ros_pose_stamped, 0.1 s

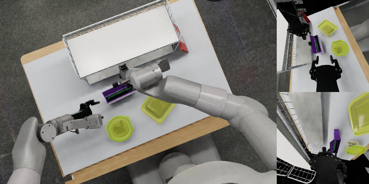R 453 81 141, 25 25 -94, -97 3 -25, 0. L 367 219 139, 4 -67 -74, -97 16 -20, 51. Camera 285 88 1378, 7 -3 -100, -38 -92 0
right_pose: {position: {x: 0.4529, y: 0.0813, z: 0.1413}, orientation: {x: -0.697, y: 0.694, z: 0.002, w: 0.180}}
right_gripper: {position: 0.0000}
left_pose: {position: {x: 0.3669, y: 0.2190, z: 0.1394}, orientation: {x: 0.577, y: -0.733, z: 0.296, w: 0.205}}
left_gripper: {position: 0.0514}

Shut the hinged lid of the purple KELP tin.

right_pose: {position: {x: 0.4511, y: 0.0844, z: 0.1411}, orientation: {x: -0.697, y: 0.693, z: 0.005, w: 0.181}}
left_pose: {position: {x: 0.3769, y: 0.2134, z: 0.1181}, orientation: {x: 0.595, y: -0.687, z: 0.324, w: 0.261}}
left_gripper: {position: 0.0518}
